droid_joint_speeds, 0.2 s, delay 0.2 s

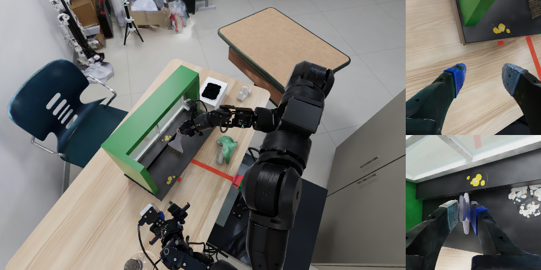R joints 4 9 -23 96 41 -30 -33, 349 -38 149, 73 28 -62, -11 -85 -51, 10. L joints 24 -56 0 90 -68 -29 26, 246 240 135, 55 -50 -67, -35 -86 37, 40. Camera 66 328 902, 22 -45 -87, -90 -44 0

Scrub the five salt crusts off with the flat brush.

[0.16, -0.43, -0.25, -0.35, -0.22, -0.22, 0.22, 1.00, 0.00, 0.00, 0.00, 0.00, 0.00, 0.00, 0.00, 0.56]
